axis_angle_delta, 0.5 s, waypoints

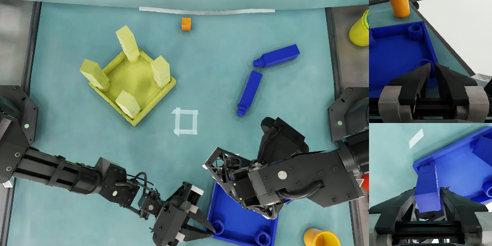R -137 -104 112, 1 0 -100, -63 -78 0, 32. L -246 -55 42, -42 -84 -33, -89 45 -1, 5. Camera -131 7 668, 21 -1 -98, 0 -100 1

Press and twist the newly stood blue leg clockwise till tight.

right position: 0.0 0.0 -0.2; rotation: -0.87 -0.40 -0.31 2.0; gripper: 5.6
left position: 0.2 0.5 -1.3; rotation: 0.89 -0.46 -0.03 1.9; gripper: 0.5
